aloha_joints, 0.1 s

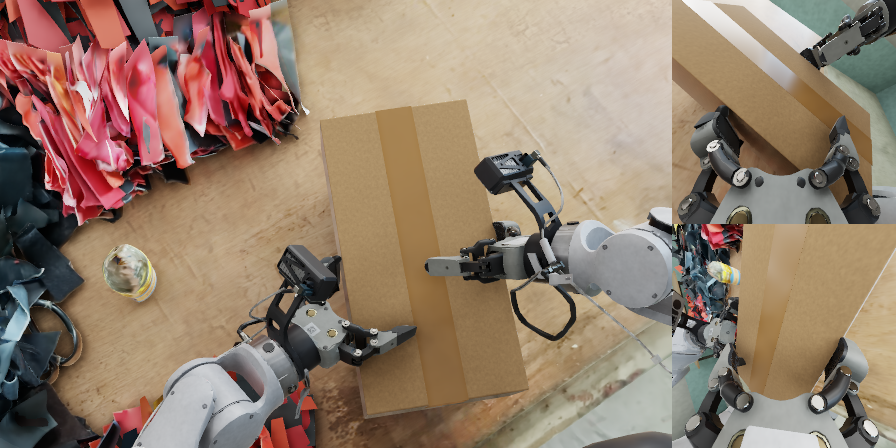R joints -46 -18 29 -120 22 23 25, 385 -148 162, 42 59 -69, 10 -79 -61, 121. L joints 63 -57 -37 -94 33 -24 -15, 374 -43 147, 28 -92 -27, -83 -37 41, 121. Camera 233 65 1119, 24 -9 -97, -34 -94 0
[1.092, -0.995, -0.652, -1.646, 0.577, -0.414, -0.260, 1.00, -0.796, -0.320, 0.498, -2.096, 0.392, 0.396, 0.431, 1.00]

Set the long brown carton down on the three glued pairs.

[1.105, -1.042, -0.635, -1.604, 0.606, -0.474, -0.206, 0.99, -0.848, -0.369, 0.516, -2.080, 0.361, 0.334, 0.414, 1.00]
